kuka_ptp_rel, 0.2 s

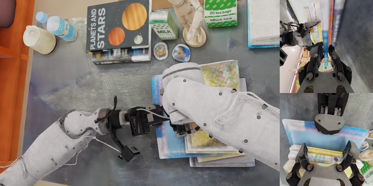R joints -24 -59 6 -94 -36 -41 60, 341 -20 65, -10 35 -93, 96 28 0, 120. L joints 66 -58 -35 -71 148 28 44, 335 23 59, 15 -98 -13, -2 13 -99, 14. Camera 300 -203 754, 13 38 -91, 6 -92 -38

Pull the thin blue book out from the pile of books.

R: PTP_REL {A1 1.23, A2 0.12, A3 -1.47, A4 0.02, A5 0.36, A6 0.41, A7 -1.04}
L: PTP_REL {A1 0.42, A2 1.08, A3 -0.53, A4 0.56, A5 -2.31, A6 2.50, A7 2.58}
L: GRIP(0.0)
